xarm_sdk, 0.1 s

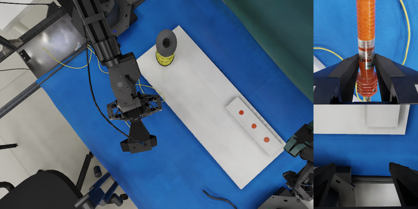R 120 -286 151, -1 -2 -100, 100 3 -1, 64. L -116 120 66, 0 3 -100, -87 48 1, 15. Camera -107 35 713, 7 9 -99, 77 -64 0
right.set_servo_cartesian([119.5, -285.5, 150.7, -179.6, 1.2, 91.4])
right.set_gripper_position(837)
left.set_servo_cartesian([-116.4, 120.4, 66.0, 179.3, 1.8, -119.0])
left.set_gripper_position(196)

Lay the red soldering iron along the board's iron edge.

right.set_gripper_position(849)
left.set_servo_cartesian([-90.1, 88.6, 95.7, 179.5, 0.2, -113.3])
left.set_gripper_position(0)
